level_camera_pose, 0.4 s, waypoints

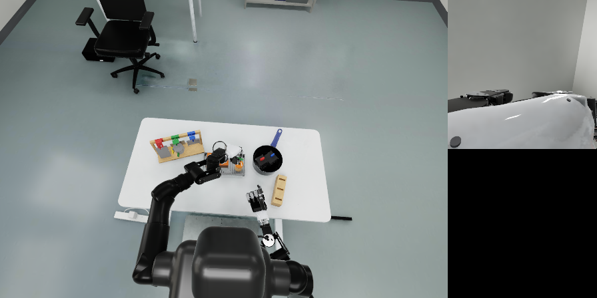R 183 987 269, 3 -84 54, 4 54 84, 23, tips -54 115 196, -56 176 187, -63 128 153, -84 130 144, -104 131 134. L 107 1045 441, 62 75 -22, 33 0 94, 6, tips 38 134 189, 45 174 196, 56 130 159, 76 134 150, 96 137 141. Camera 1147, 2 90 43, 100 -2 0
R546747317503416554504554584023t500500500i500500500m500500500r500500500l500500500 L527761360562575478533500594006t500500500i500500500m500500500r500500500l500500500

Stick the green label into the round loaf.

R546747317503416555504555584029t500501500i500499500 L527763360563574478533500594000
